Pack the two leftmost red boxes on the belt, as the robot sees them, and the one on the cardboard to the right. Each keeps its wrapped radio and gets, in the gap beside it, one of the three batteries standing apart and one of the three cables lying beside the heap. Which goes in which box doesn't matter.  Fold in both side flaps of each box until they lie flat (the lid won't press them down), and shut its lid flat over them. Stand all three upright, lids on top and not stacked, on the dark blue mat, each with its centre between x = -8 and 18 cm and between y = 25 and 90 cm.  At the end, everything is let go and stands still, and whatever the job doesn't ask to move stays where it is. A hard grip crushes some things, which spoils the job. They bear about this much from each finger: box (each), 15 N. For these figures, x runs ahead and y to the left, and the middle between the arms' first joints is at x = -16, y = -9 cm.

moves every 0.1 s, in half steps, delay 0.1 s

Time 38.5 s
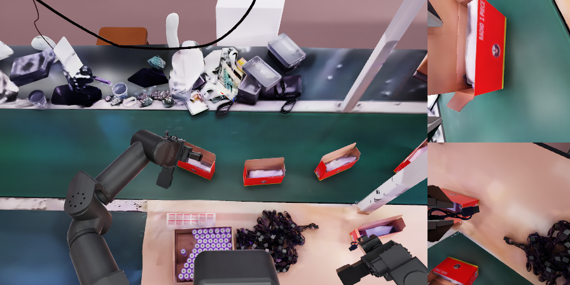C563 R617779305514590541441474577017e624702204 L472798395518588544408500538107e418724314

R527496510514452472490
R530504511513452476490
R529508509511450479490
R530512511510448481490
R528514512510448481490
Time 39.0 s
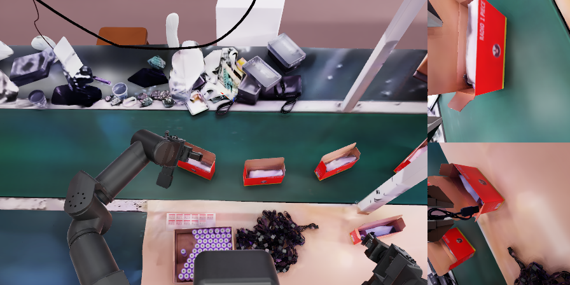C563 R623780309508581558408483536017e623698203 L472798395518588544408500538107e418723314

R526514514510448481490
R524514513510448481490
R521512511509454485490
R516512508507462488490
R512510507504474491490
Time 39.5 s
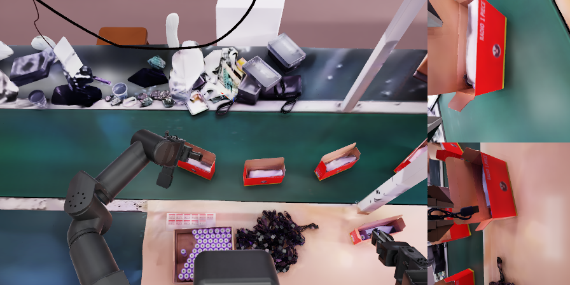C563 R629782313492574567400497491017e625697205 L472798395518588544408500538107e418723314

R505510503501482496490
R500504502501490498490
hold
hold
hold
